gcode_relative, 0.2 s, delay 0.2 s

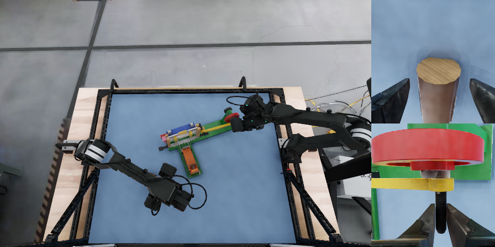R 112 -215 82, 8 54 -84, 28 -81 -51, 10. L -134 134 43, 28 16 -95, -88 43 -19, 57. Camera -301 10 1031, 42 1 -91, 0 -100 -1

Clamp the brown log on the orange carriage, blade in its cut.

T1 G91 G1 X0.0 Y0.0 Z0.0 A0.0 B0.0 C0.0 S2.8
T2 G91 G1 X1.1 Y0.6 Z-1.8 A0.0 B0.0 C0.0 S57.8
